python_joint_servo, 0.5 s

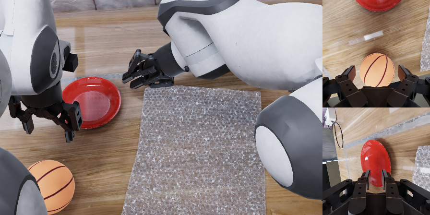R joints 21 41 -6 -96 78 133 -76, 668 69 102, 13 75 -65, -11 -64 -76, 22. L joints -2 10 0 -125 5 124 -30, 504 250 161, -18 8 -98, -34 -94 -1, 79. Camera 43 74 894, 56 -7 -83, -12 -99 0
right.servo_j([0.371, 0.716, -0.098, -1.680, 1.355, 2.316, -1.331])
right.gripper.move(0.022)
left.servo_j([-0.031, 0.170, 0.005, -2.186, 0.082, 2.165, -0.516])
left.gripper.move(0.079)

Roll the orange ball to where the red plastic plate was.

right.servo_j([0.369, 0.646, -0.111, -1.737, 1.322, 2.301, -1.309])
left.servo_j([-0.032, 0.174, 0.006, -2.166, 0.072, 2.136, -0.516])
